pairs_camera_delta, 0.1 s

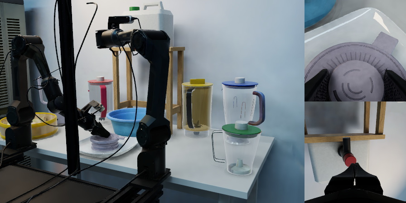R -126 -262 1315, 20 -18 96, -98 -4 20, 0. L -194 125 1255, 71 52 47, 45 17 -87, 49. Camera 421, -1 -98 -18

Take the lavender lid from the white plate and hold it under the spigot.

L: position x=+0 y=-11 z=-3 rotation rx=+0.0 ry=+0.1 rz=+0.0 grip=-42
